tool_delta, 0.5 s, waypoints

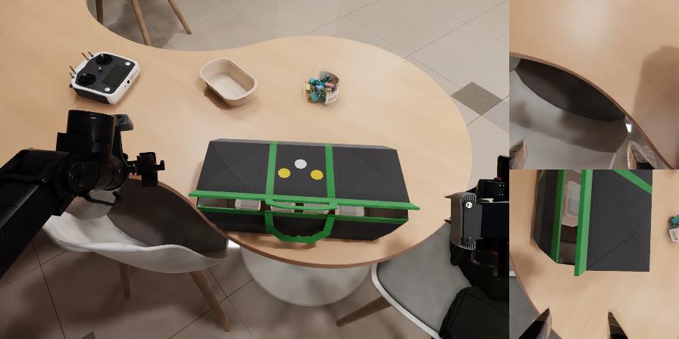R 306 506 264, -45 71 54, 7 -57 82, 34. L -267 540 377, -4 82 57, 100 0 8, 65. Camera 704, -3 82 57, 100 4 0

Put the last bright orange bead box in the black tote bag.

done
